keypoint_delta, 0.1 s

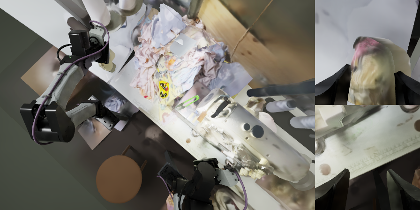R 228 660 -174, 67 67 31, 41 0 -91, 45. L -263 719 359, 21 72 66, 95 1 -32, 45. Camera 806, 1 99 13, 100 -1 0

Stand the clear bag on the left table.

R500500500498500504502500496 L499510507470491519555492492
